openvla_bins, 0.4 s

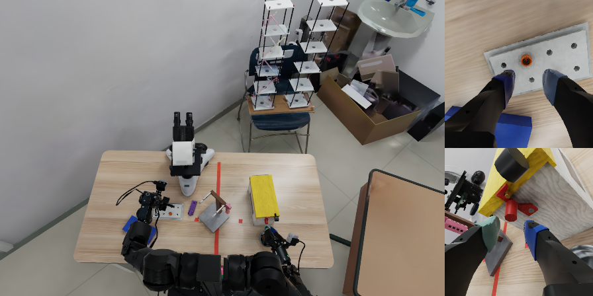R 205 352 1184, -28 -71 65, 68 33 65, 25. L -291 265 1298, 7 27 96, 95 27 -15, 28. Camera 1325, 1 -52 -85

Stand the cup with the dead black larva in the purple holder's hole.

128 128 128 128 128 128 66 129 134 138 128 143 149 70
